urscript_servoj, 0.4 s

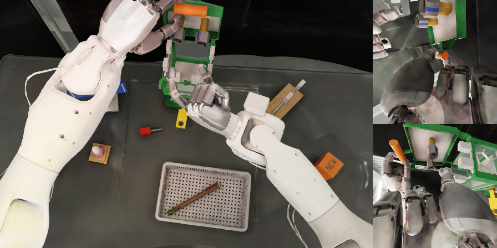R joints 48 -29 35 80 124 -29 -28, 576 5 277, 93 29 22, 36 -77 -52, 66, tips -57 -56 201, -55 -136 201, -25 -77 96, -5 -80 91, 13 -87 82. L joints 68 -25 37 62 -120 -25 18, 659 31 378, 60 -70 -39, 49 -6 87, 18, tips -43 81 194, -43 109 194, -25 77 98, -4 79 93, 14 85 83. Camera 237 13 950, 30 0 -95, 1 -100 0
servoj([0.8439, -0.5064, 0.6158, 1.3877, 2.1641, -0.5129, -0.4957]) # right
rq_move(79) # right
set_thumb([-0.057, -0.056, 0.201]) # right
set_index([-0.055, -0.136, 0.201]) # right
set_middle([-0.025, -0.077, 0.096]) # right
set_ring([-0.005, -0.080, 0.091]) # right
set_little([0.013, -0.087, 0.082]) # right
servoj([1.1924, -0.4364, 0.6494, 1.0755, -2.0946, -0.4332, 0.3185]) # left
rq_move(207) # left
set_thumb([-0.043, 0.081, 0.194]) # left
set_index([-0.043, 0.109, 0.194]) # left
set_middle([-0.025, 0.077, 0.098]) # left
set_ring([-0.004, 0.079, 0.093]) # left
set_little([0.014, 0.085, 0.083]) # left

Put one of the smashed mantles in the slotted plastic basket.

servoj([0.7928, -0.4946, 0.6756, 1.3714, 2.2285, -0.5282, -0.5048]) # right
rq_move(74) # right
set_thumb([-0.057, -0.057, 0.201]) # right
set_index([-0.055, -0.135, 0.201]) # right
rq_move(255) # left
